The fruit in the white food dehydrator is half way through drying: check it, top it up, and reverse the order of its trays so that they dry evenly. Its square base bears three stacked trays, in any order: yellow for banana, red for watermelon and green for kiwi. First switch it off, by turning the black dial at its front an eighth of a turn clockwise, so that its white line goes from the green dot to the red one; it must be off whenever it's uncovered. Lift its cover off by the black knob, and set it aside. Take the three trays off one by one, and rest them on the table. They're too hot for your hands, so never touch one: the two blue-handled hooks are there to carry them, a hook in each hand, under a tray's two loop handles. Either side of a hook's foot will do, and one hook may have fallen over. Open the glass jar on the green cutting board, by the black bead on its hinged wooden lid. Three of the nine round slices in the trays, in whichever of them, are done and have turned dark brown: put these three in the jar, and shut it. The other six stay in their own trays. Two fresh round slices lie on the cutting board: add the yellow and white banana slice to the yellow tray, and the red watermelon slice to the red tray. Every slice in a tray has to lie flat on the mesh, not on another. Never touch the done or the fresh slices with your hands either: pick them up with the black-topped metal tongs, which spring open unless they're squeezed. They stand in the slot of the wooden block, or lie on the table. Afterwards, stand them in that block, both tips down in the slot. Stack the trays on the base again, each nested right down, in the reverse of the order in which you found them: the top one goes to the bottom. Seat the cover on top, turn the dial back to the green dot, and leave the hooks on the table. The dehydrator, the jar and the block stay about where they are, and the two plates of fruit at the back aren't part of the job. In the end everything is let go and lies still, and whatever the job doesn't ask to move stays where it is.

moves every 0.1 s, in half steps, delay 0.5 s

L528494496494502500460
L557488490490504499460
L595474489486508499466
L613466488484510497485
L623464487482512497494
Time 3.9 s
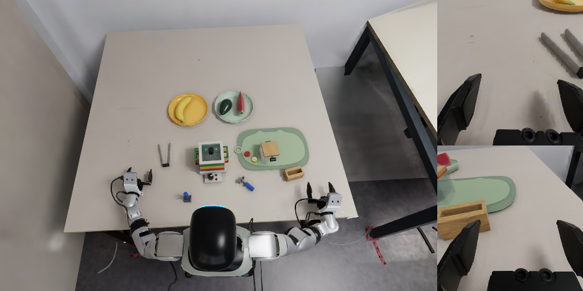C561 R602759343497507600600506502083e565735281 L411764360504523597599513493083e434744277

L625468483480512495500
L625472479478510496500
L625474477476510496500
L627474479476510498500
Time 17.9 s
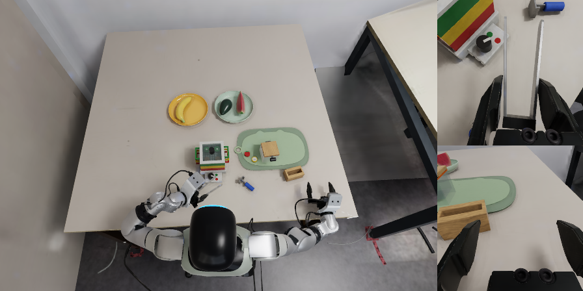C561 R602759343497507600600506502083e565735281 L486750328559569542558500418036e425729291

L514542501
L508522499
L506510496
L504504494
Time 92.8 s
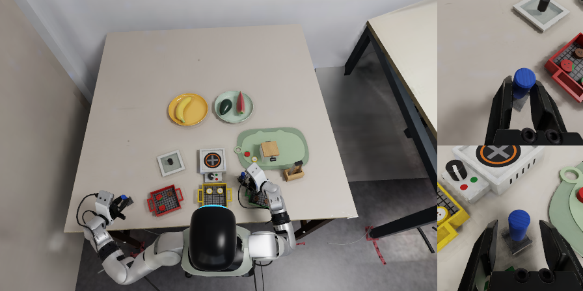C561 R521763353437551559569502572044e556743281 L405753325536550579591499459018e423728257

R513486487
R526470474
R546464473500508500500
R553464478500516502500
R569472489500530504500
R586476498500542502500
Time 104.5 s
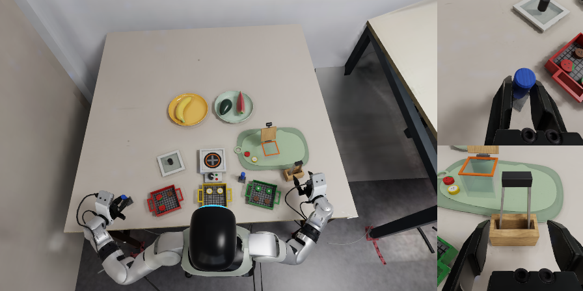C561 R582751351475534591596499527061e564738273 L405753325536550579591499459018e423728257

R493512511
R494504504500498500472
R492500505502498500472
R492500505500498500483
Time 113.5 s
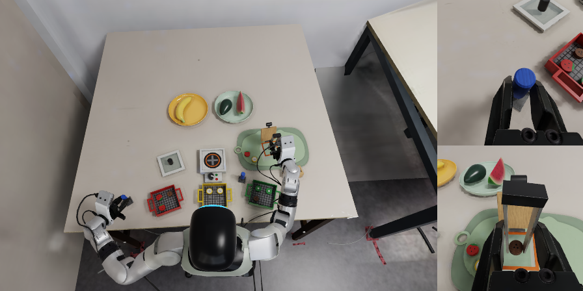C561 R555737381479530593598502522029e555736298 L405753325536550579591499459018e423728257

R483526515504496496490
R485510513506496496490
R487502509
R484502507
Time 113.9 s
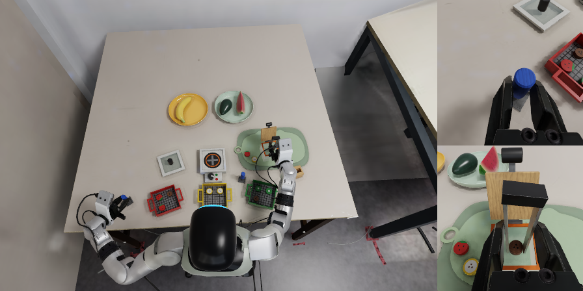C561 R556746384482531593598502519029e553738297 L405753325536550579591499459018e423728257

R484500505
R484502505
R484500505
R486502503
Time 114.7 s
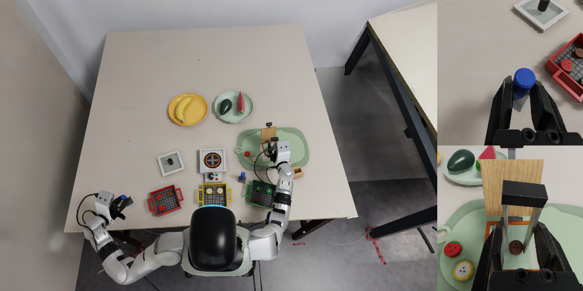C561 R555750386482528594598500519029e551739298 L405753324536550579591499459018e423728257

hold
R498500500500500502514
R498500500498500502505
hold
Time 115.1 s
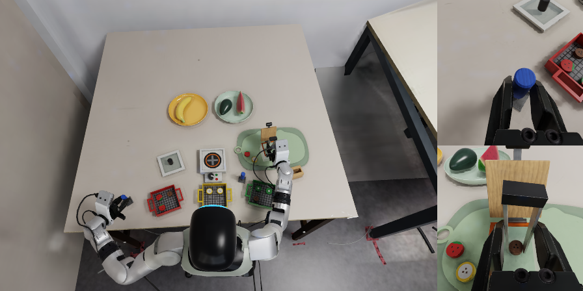C561 R554751386481529594598499520029e551739298 L405753324536550579591499459018e423728257

R506500500500502498494
R506500500
R506500500
R506500500
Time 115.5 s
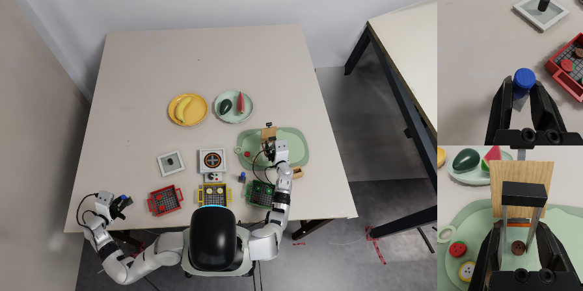C561 R553751386480529594598500521036e551739298 L405753324536550579591500459018e423728257

R504500500500500500506
hold
R502478496
R503454492
R501432490
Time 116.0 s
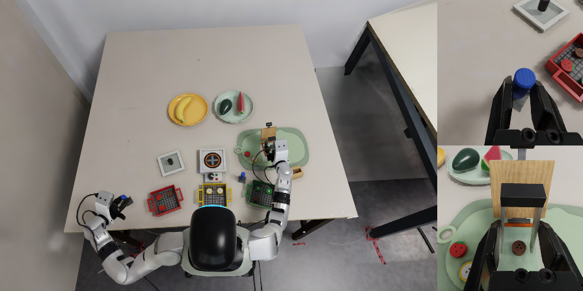C561 R553751386480529593598500521038e550739298 L405753324536550579591500459018e423728257

R497418492
R492420495
R486422495506496502500
R468434498504490502500
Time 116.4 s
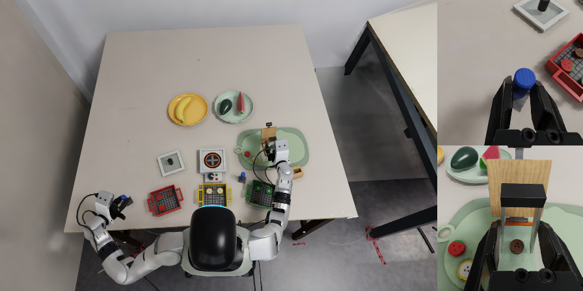C561 R554750385481531593598500520037e551738298 L405753324536550579591500459018e423728257

R452446499504486502500
R428464501504480502500
R412478500504474502500
R400504501504470502500
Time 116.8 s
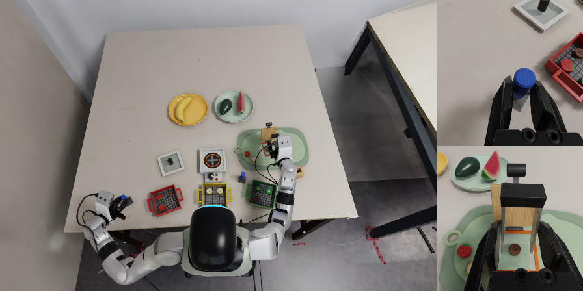C561 R554740384481532593598499520037e553736299 L405753324536550579591500459018e423728257

R398522501504470502500
R418546502506476502500
R440566502504482502500
R466564502504490500500
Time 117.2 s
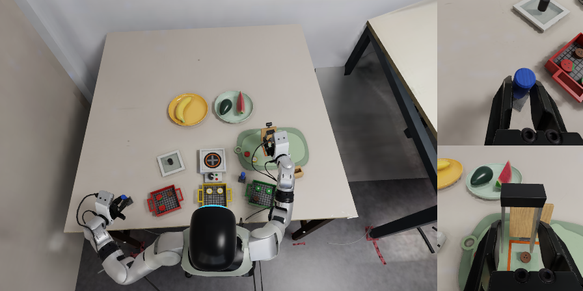C561 R547733383475532591596499527037e553735301 L405753324536550579591500459018e423728257

R474550504506492500500
R486524505506496500500
R488504505506496502500
R490490503504496502500
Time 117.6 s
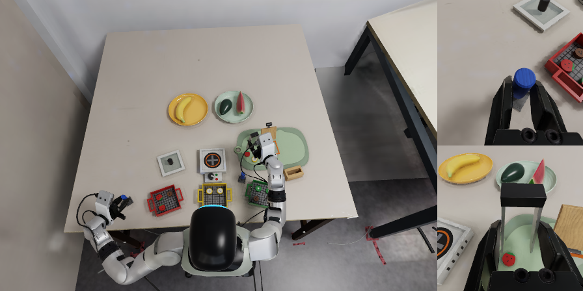C561 R532740383461532586591501541037e549737301 L405753324536550579591500459018e423728257

R490490503
R490488503
R492488503
R492488503
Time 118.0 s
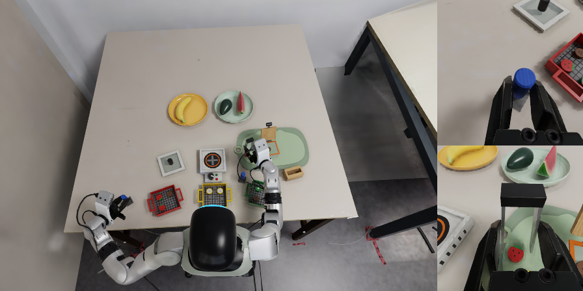C561 R529750383459532585590501544037e547740299 L405753324536550579591500459018e423728257

R494490502
R496492502
R498496500
hold
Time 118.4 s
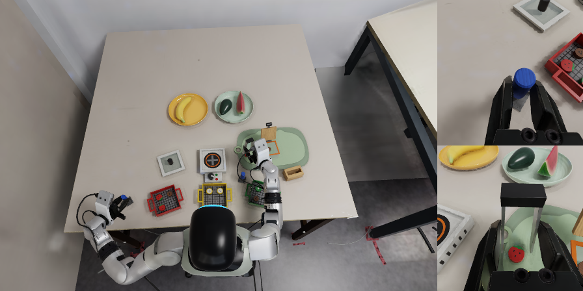C561 R529750383458532585590501544037e547740299 L405753324536550579591500459018e423728257

hold
hold
hold
R506512496496500500500
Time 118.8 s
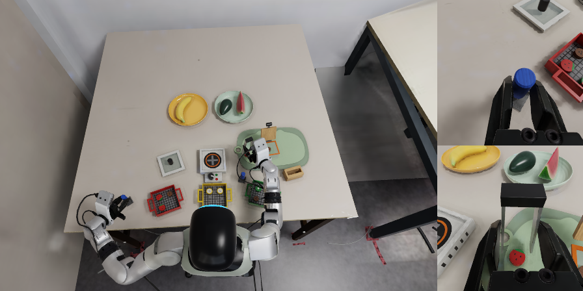C561 R528749384457530585589500545037e547740299 L405753324536550579591500459018e423728257

R512522493492500499500
R512532493492502499500
R512540497494502498500
R506530498
R502518498
R500508498498500500490
R500508498
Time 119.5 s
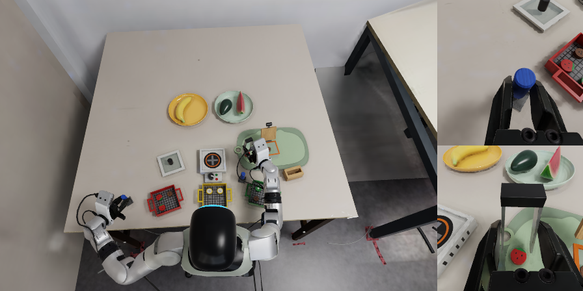C561 R528750383456531584589501546037e547740299 L405753324536550579591500459018e423728257

R500508498498500500481
R500504498500500500484
R500504498500500500486
R500504500498500500486
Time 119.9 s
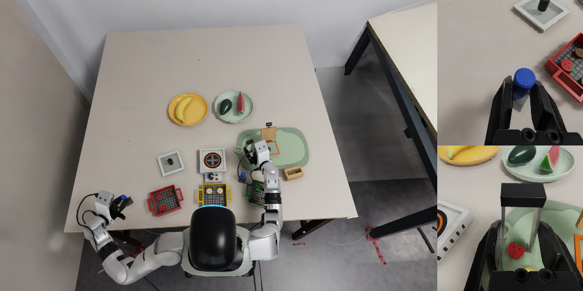C561 R529753383457532584589502545036e547741298 L405753324536550579591500459018e423728257

R500504500498500500486
hold
hold
R500482498
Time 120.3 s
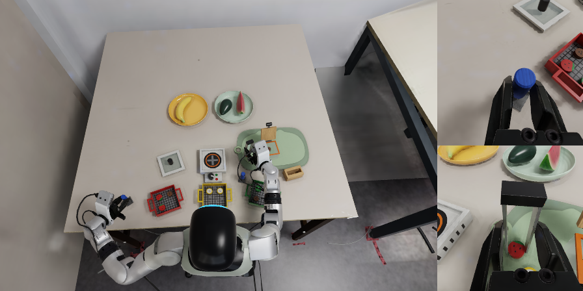C561 R529754383457532584589502545030e547741298 L405753324536550579591500459018e423728257

R500460498
R502462500
R502468504
R504482504
R504484504
R504484504
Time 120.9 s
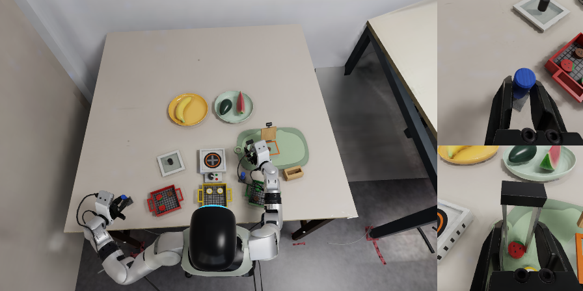C561 R529753382457534584589502545030e547741298 L405753324536550579591500459018e423728257

R504484504
R502486504
R502490502
R502496502
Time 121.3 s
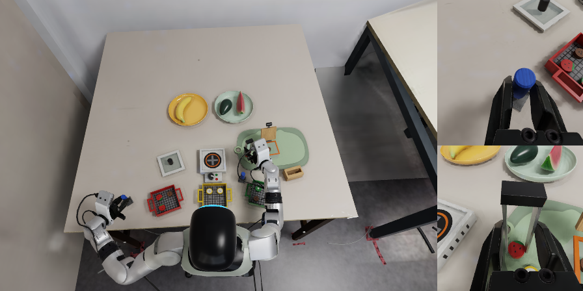C561 R529751382457535583589502546030e547740299 L405753324536550579591500459018e423728257

hold
hold
hold
hold
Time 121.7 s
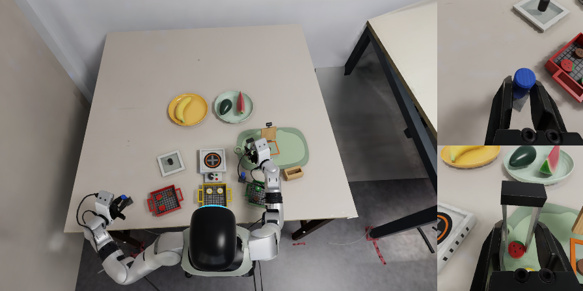C561 R529749382457534584589502545030e548740299 L405753324536550579591500459018e423728257

R480490479500492498490
R459480457500486498490
R433468431500476500490
R416464416498470500490
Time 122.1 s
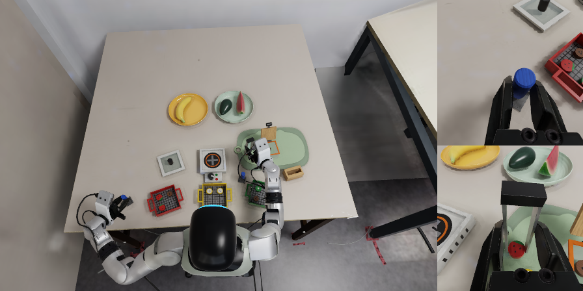C561 R529749383457533584589502545030e548740299 L405753324536550579591500459018e423728257

R407460408498466500490
R407462406498466500490
R409464406496466500490
R409466404496468500490
R413468404496468498490
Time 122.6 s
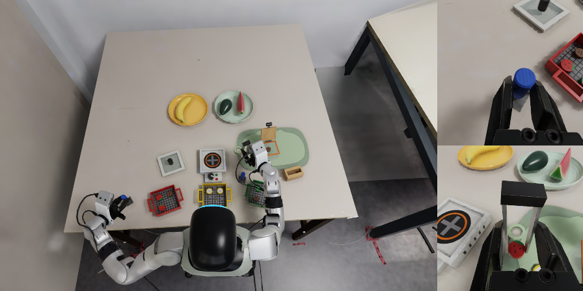C561 R523745376450532581585501552030e548741296 L405753324536550579591500459018e423728257

R411466404496468498490
R413468406494468498490
R415470406494468498490
R413482406492468497490
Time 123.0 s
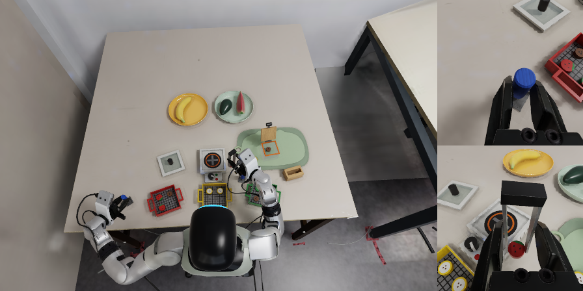C561 R507736361436532570573501568030e547743295 L405753324536550579591500459018e423728257

R404486399490462499490
R393506407490460501490
R388528420492460499490
R395554455496472498490e489508491
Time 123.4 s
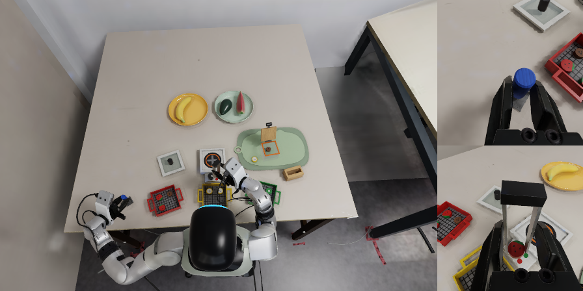C561 R490727344423531556559499581030e540742300 L405753324536550579591500459018e423728257

R396570473498474498490e510504493
R395582484498476500490
R395582486500476502490
R411576490500482500490
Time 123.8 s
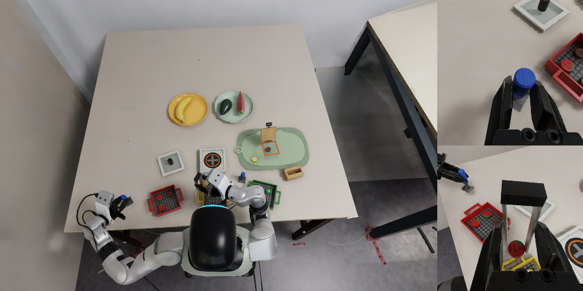C561 R475724330413532539541501591030e536739305 L405753324536550579591500459018e423728257

R423564490502484500490
R453536491500490500490
R478518496
R494524496
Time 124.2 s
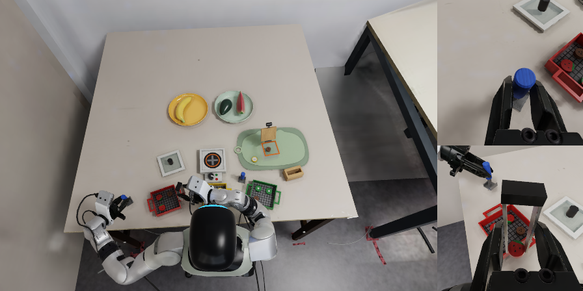C561 R457736325409533524526502596030e534740304 L405753324536550579591500459018e423728257

R494540496
R496548496
R496544496
R496524496
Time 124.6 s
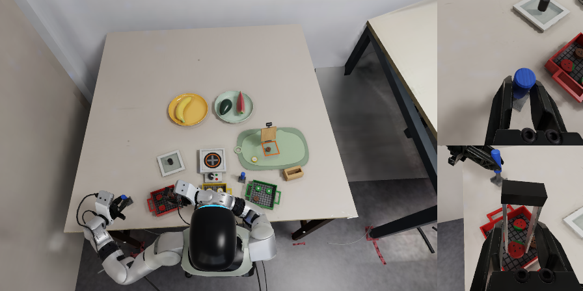C561 R447746325407534517519502598030e530740304 L405753324536550579591500459018e423728257

R496510496
R498504496
R498504496
R498504496
